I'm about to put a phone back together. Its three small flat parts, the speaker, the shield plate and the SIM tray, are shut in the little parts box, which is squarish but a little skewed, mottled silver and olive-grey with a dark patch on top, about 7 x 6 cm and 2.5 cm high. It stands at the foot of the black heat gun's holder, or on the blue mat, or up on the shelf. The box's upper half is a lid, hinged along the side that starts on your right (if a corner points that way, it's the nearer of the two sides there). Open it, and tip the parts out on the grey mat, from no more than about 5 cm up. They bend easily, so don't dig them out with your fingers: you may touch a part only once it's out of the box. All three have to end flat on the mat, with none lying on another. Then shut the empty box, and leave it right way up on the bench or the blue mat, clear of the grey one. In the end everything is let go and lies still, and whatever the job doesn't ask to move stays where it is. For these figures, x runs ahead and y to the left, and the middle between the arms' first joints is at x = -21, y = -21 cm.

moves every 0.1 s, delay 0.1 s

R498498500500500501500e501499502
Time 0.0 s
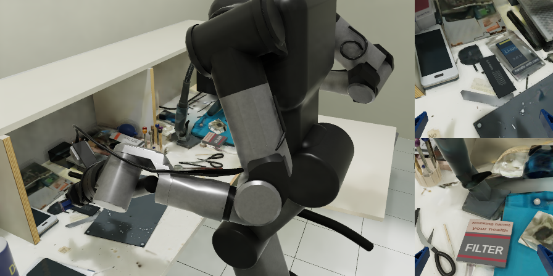C528 R522636548423560523529499596101e614574481 L419637430447559560574497568101e520594375

R492494499501499504500e504497506
R486490498501499508500e508493513
R485490498500500509500e512489519
R489493499499501508500e514486524
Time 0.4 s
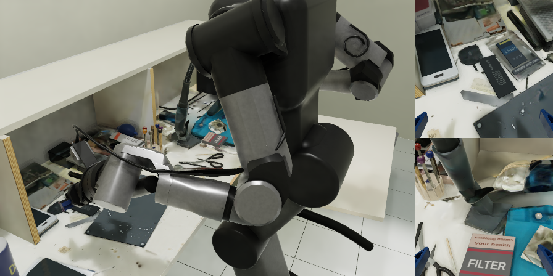C528 R517631549417551524529501596101e617572486 L419637430447559560574497568101e520594375

R495499501498504507500e514483527
R505508505496507503500e514481529
R515519506495509498500e512480530
R524526508496510494500e510480529
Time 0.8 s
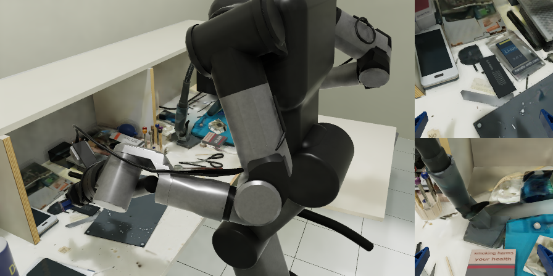C528 R517632551416546530536506593101e622566495 L419637430447559560574497568101e520594375

R532533507496510491500e507481526
R535533506496509489500e505483522
R531527504497507489500e504485519
R521518501498503492500e502491512
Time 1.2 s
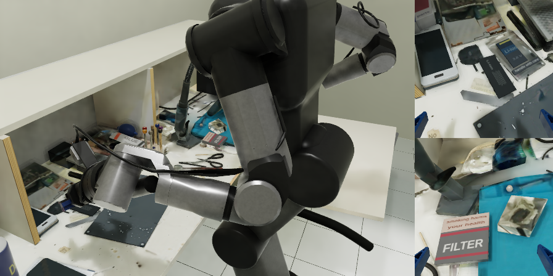C528 R529643554427557539550505586101e624560504 L419637430447559560574497568101e520594375

R509508499499501497500e501496504
R503502500
hold
hold
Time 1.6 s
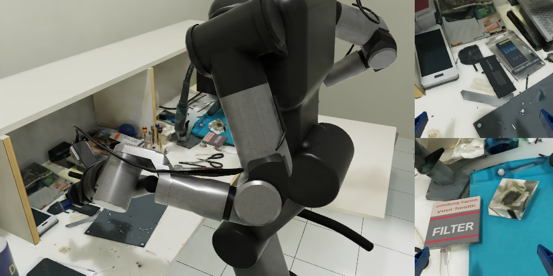C528 R532646554431560539552504585101e625558507 L419637430447559560574497568101e520594375

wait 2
R499500502500501500500e499501501
R493499507499503502500e497505506
R483498514498506504500e492510513
R476498521498509504500e488514520
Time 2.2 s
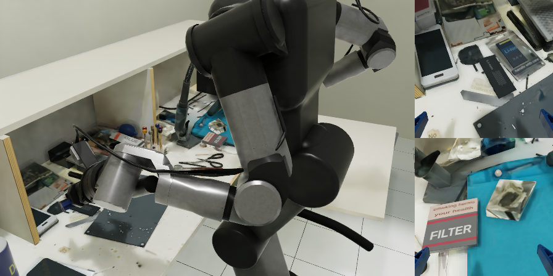C528 R530646557432560542556507582101e623560510 L419637430447559560574497568101e520594375

R472498523498511504500e483516526
R471500524497512502500e480516530
R473504522495512500500e476515532
R474506520494511498500e473514534
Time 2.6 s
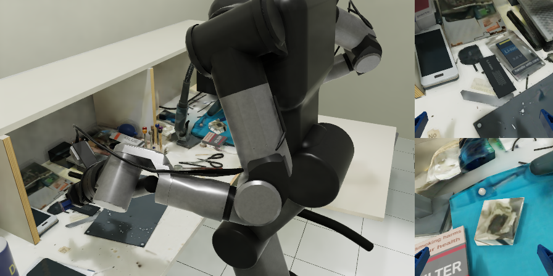C528 R522647566438560550569511572101e617564519 L419637430447559560574497568101e520594375

R479509516493511495500e471511534
R484509513493510492500e470508533
R489509509494508490500e470504531
R494507506495506489500e472501528
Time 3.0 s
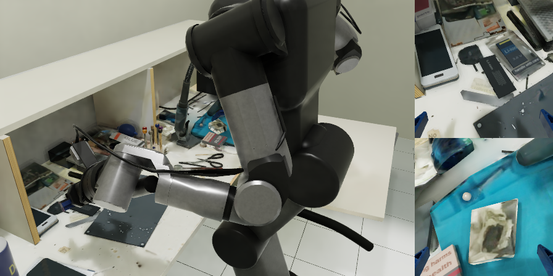C528 R517652572453571552581511557101e607568532 L419637430447559560574497568101e520594375

R498505504496504489500e475499524
R500502503497503490500e479498519
R501501502498502492500e484498514
R499500501499501495500e490499509
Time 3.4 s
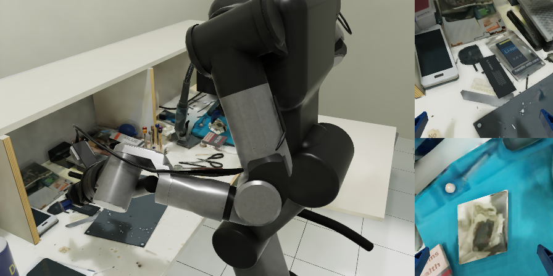C528 R518654574469581550586502551101e598568541 L419637430447559560574497568101e520594375

Re495499504
hold
hold
hold
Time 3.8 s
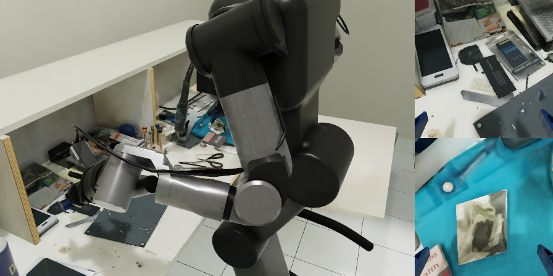C528 R518654574471582550586499550101e596568543 L419637430447559560574497568101e520594375

hold
R499504502499500500477 L500500500500500500460
R498508503500500500477 L500500500500500500460
R497509503500500500487 L500500500500500500460e497493483
R495510501 L500500500500500500460e496491479
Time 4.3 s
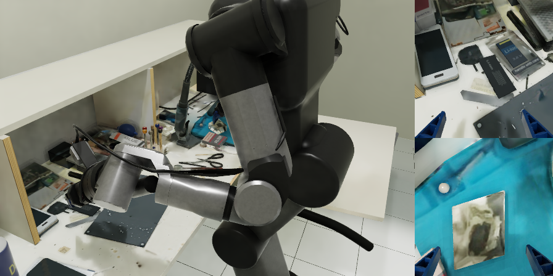C528 R518656575472582550586499550080e595568543 L419637430446559560573497568062e520594375

R495509502 L502502499499501500460
R496507500 L501500501500500500460
R497505500500500501490 L500500500500500500475
R497505500500499501490 L499499500500500500493e494491481
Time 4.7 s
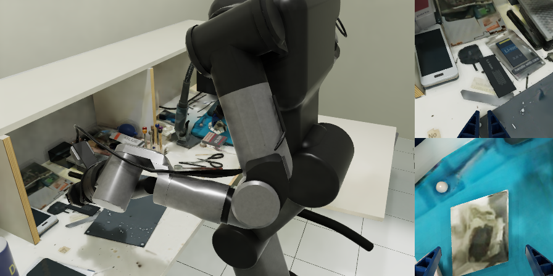C528 R517659576472582550587499550077e594570542 L420637430447559560574497568004e519592371

R498506500500500501494 Le494490480
R498506500 L502502500
R497505499
R497504499
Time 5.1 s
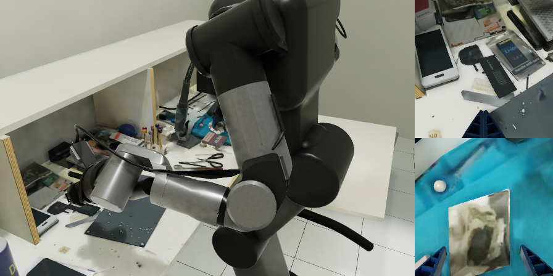C528 R517662576472582550586499550069e593572541 L419637430447559560574498567000e517590367

R497504499
R498504499 Le496494489
R498504499 Le497494489
R498504499
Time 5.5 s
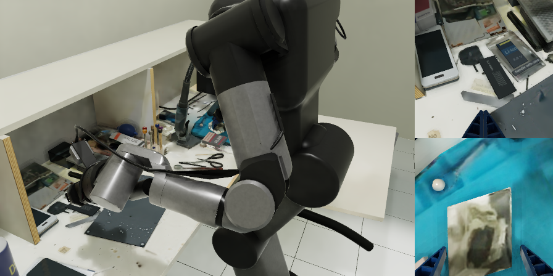C528 R516663577472582550587499550069e593572541 L419637430447559560574497568000e517589365

R498504499
R498504499
R498504498
R498504498
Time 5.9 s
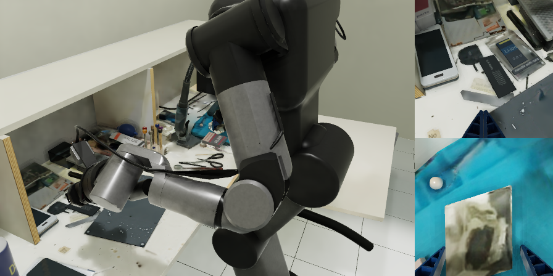C528 R516665577472582550587499550069e592573540 L419637430447559560574497567000e517589364

R498505498
R498504499
R498502499
R497500499
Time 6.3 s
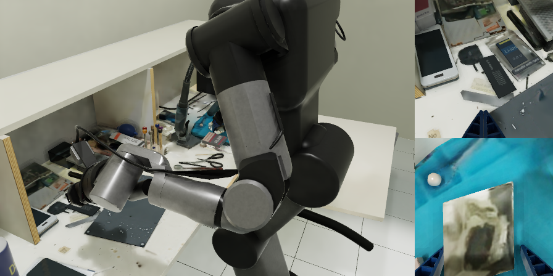C528 R516666577472582550586499550069e592574540 L419637430447559560574497568000e516589364

R497500498
R498500498
hold
hold
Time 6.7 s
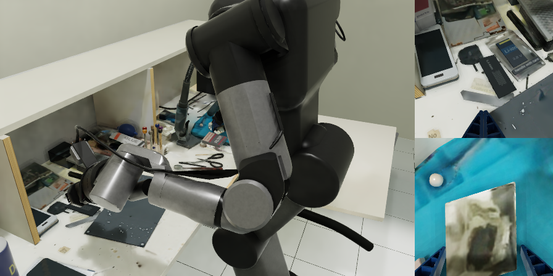C528 R516666576471582550587500550069e592574540 L419637430447559560574497568000e516589364

hold
R500500499500499500460
R500500500500499500460
R500500500500500499460
R501500500500500499460
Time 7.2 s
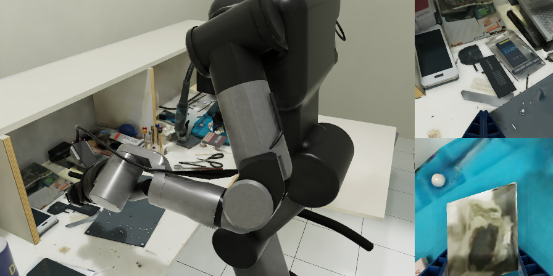C528 R516666576471582550586500550057e592574540 L419637430447559560574497568000e516589364

R500500500500500500460
R501494499
R502489497
R503485498
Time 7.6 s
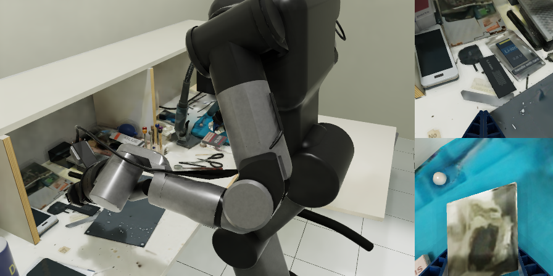C528 R516665575471582550586500551057e592574540 L419637430447559560574497568000e516589364

R502485498
R502485499
R501491500
R501497501
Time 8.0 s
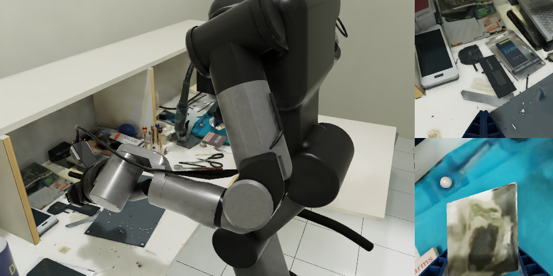C528 R516660574471582550586500551057e594571541 L419637430447559560574497568000e516589364

hold
hold
hold
R500499502
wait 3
R500499495499498500490e503499498
R499496480497494501490e512500492
R500490461496489503490e524500482
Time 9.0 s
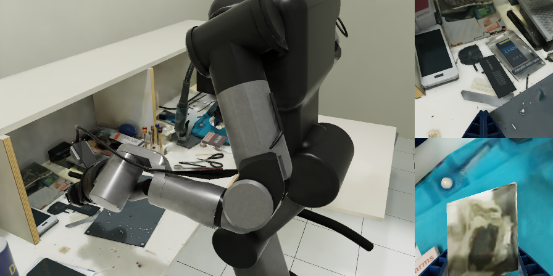C528 R517659573470582549585500553057e596570540 L419637430447559560574497568000e516589364

R501482449495485505490e534498472
R503471449497484506490e539494466
R505460457500485506490e540489463
R506454466504486506490e538484462
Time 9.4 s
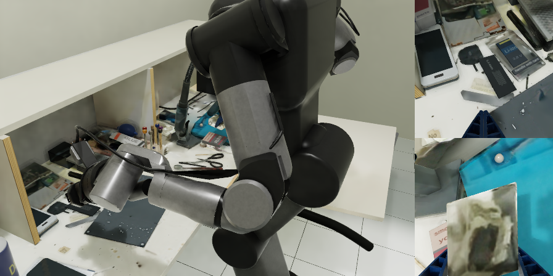C528 R516649555455581537571507570057e608568530 L419637430447559560574497568000e516589364

R507454475506488506490e533481465
R507461484507491504490e526482471
R505475492505495502490e516487481
R502489496e507494491
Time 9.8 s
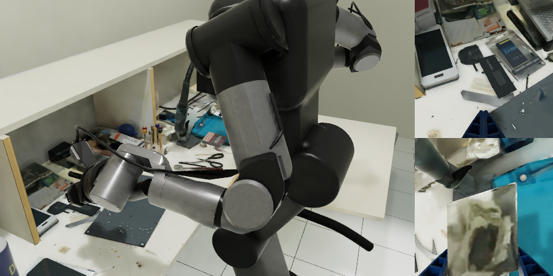C528 R517632546444575536558505581057e619563518 L419637430447559560574497568000e516589364

R501497499
hold
hold
hold
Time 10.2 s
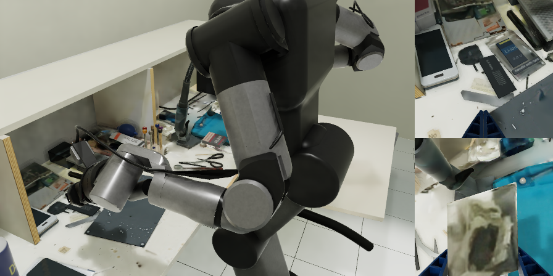C528 R518631546444574536558504582057e620562517 L419637430447559560574497568000e516589364

R498502498e499502499
R494508495498499500490e496508500
R487517491497498500490e490517501
R479525486496496500490e483525502
R470531478494494500490e476532503
